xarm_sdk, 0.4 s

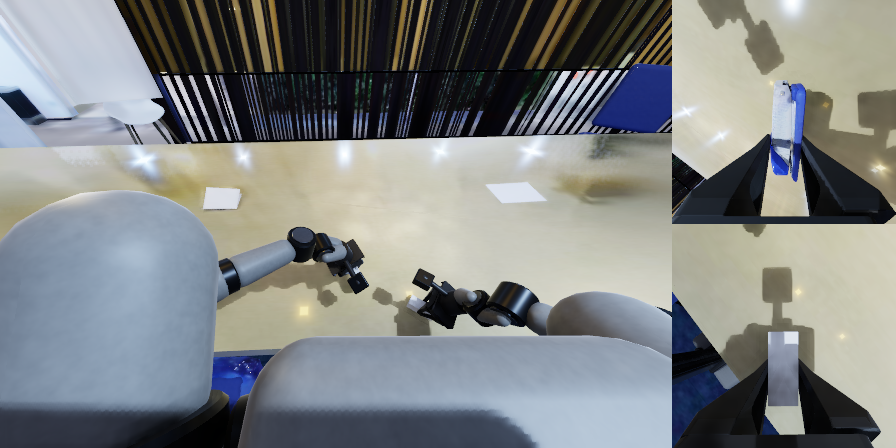R 336 -187 46, 26 39 -88, 82 -57 -1, 31. L 451 10 75, 19 -34 -92, -37 84 -39, 33. Base. Camera 65 60 672, 69 0 -72, 0 -100 0
right.set_servo_cartesian([336.1, -187.3, 45.5, -179.0, -27.8, 54.7])
right.set_gripper_position(293)
left.set_servo_cartesian([451.5, 10.4, 75.0, -157.3, 2.3, -155.3])
left.set_gripper_position(316)
base.move(0.0, 0.0, 0.0)

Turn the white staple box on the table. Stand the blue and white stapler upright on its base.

right.set_servo_cartesian([332.2, -174.2, 44.1, -179.7, -26.9, 64.3])
right.set_gripper_position(241)
left.set_servo_cartesian([449.2, 27.8, 75.7, -149.6, 1.6, -140.4])
left.set_gripper_position(256)
